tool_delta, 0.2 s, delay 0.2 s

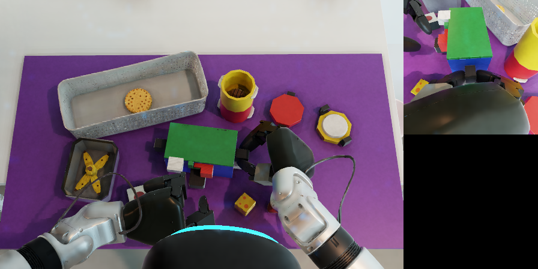R 60 818 286, -76 62 18, 22 -1 98, 15, tips -30 74 133, -27 95 125, -56 41 57. L -32 806 212, 39 67 63, 92 -22 -33, 39, tips 4 59 133, 6 106 136, 44 42 57. Camera 855, -1 93 37, 100 1 0

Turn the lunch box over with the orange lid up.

R500500500500500500516t500496501i499503501 L512499532500500499507t500501500i500499500m500500500
